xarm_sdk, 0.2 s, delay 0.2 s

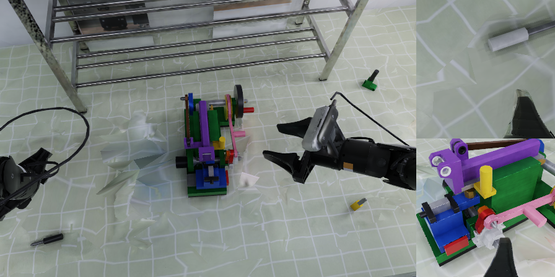R 367 -117 120, 54 72 -42, 81 -59 2, 60. L 364 379 67, 33 18 -93, 77 -61 15, 31. Camera 92 59 676, 47 -7 -88, -14 -99 0
right.set_servo_cartesian([366.9, -117.5, 119.5, 176.9, -64.9, 56.4])
right.set_gripper_position(503)
left.set_servo_cartesian([363.5, 378.9, 67.0, 170.6, -19.9, 54.8])
left.set_gripper_position(259)

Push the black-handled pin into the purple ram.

right.set_servo_cartesian([367.0, -117.4, 119.7, 177.0, -64.8, 56.5])
right.set_gripper_position(504)
left.set_servo_cartesian([289.8, 365.8, 78.3, 175.6, -3.5, 86.7])
left.set_gripper_position(267)
